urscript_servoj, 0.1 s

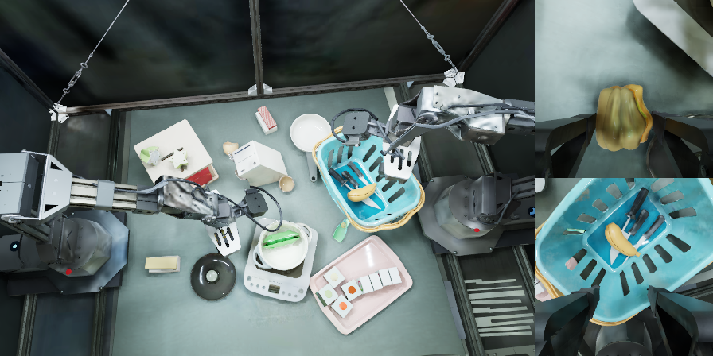R joints -20 -23 28 -1 84 2, 80 -251 203, 1 0 -100, 94 -35 1, 44. L joints 1 10 29 0 50 -18, 8 129 32, 0 -1 -100, -95 -32 1, 50. Camera -202 22 878, 38 -2 -93, -9 -100 -2
servoj([-0.3458, -0.4041, 0.4829, -0.0145, 1.4703, 0.0381]) # right
rq_move(75) # right
servoj([0.0257, 0.1770, 0.5002, 0.0003, 0.8703, -0.3186]) # left
rq_move(52) # left

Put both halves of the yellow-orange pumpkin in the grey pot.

rq_move(73) # right
servoj([0.0320, 0.1089, 0.4591, -0.0082, 0.9172, -0.3088]) # left
rq_move(133) # left
